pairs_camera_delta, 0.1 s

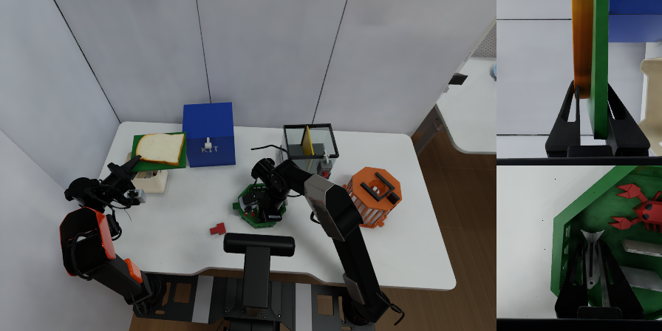R 44 177 977, -30 67 68, -22 -74 63, 13. L -323 -17 880, 55 -70 46, 0 55 83, 18. Camera 933, 0 -55 -84

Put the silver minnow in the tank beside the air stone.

R: position x=+6 y=-30 z=-34 rotation rx=-0.1 ry=+0.3 rz=+1.7 grip=-13 | L: position x=+0 y=+0 z=+0 rotation rx=-0.1 ry=-0.1 rz=+0.1 grip=-18
